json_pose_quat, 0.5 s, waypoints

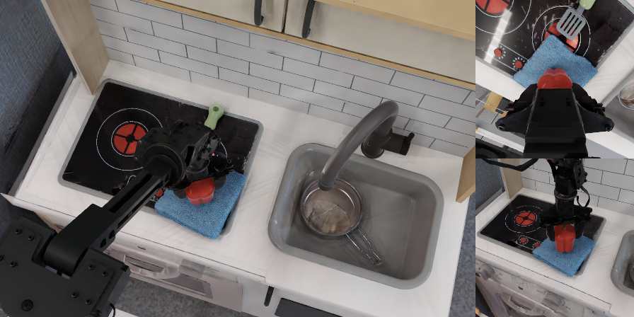R 270 -23 128, 1 0 -100, 57 -82 1, 42. Camera 19 -171 919, 36 13 -92, 34 -94 0
{"arm": {"position": [0.270, -0.023, 0.128], "rotation": [0.002, 0.954, 0.300, 0.003], "gripper": 0.042}}

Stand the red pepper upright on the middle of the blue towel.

{"arm": {"position": [0.269, -0.024, 0.127], "rotation": [0.002, 0.954, 0.299, 0.003], "gripper": 0.032}}
